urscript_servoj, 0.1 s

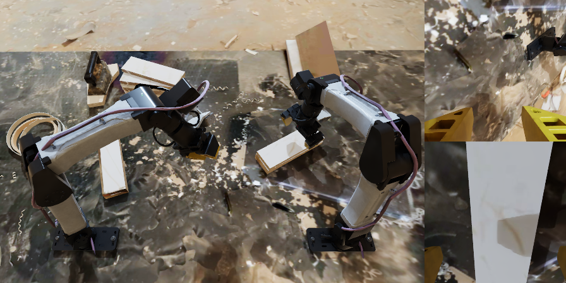R joints 18 105 86 -68 1 76, 334 -297 112, 4 0 -100, -85 -53 -3, 94. L joints -54 104 103 -64 30 -43, 178 10 240, -19 -59 -78, -25 -74 62, 40. Camera -155 -11 859, 52 1 -85, 1 -100 -1
servoj([0.3081, 1.8393, 1.4985, -1.1918, 0.0181, 1.3205]) # right
rq_move(0) # right
servoj([-0.9486, 1.8149, 1.8027, -1.1184, 0.5225, -0.7486]) # left
rq_move(148) # left

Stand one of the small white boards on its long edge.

servoj([0.3205, 1.8573, 1.4909, -1.2063, 0.0069, 1.3606]) # right
servoj([-0.9598, 1.8378, 1.8270, -1.0893, 0.5641, -0.7654]) # left
